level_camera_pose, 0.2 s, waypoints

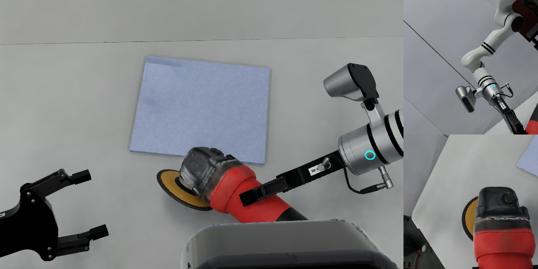R 83 760 344, -78 62 -10, 50 71 49, 60. L -132 628 269, 93 5 37, 22 72 -66, 63. Camera 922, 0 87 50, 100 0 0
R521690336422562490550571549060 L467657317593505537522572434063

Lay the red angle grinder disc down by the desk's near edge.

R521691338425566497551560561020
